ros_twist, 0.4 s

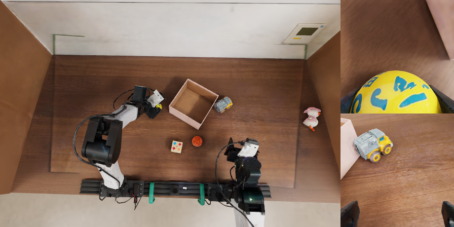R 210 -277 132, 87 -16 -47, -19 -98 -3, 79. L 413 111 24, 36 -43 -83, -76 -65 1, 58. Camera 66 16 903, 33 2 -94, 3 -100 -1

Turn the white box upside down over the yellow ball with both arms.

right_twist: {linear: {x: 0.031, y: 0.008, z: 0.019}, angular: {x: 0.48, y: 0.22, z: -0.27}}
right_gripper: {position: 0.006}
left_twist: {linear: {x: -0.028, y: 0.030, z: 0.092}, angular: {x: 0.00, y: 0.00, z: -0.02}}
left_gripper: {position: 0.079}
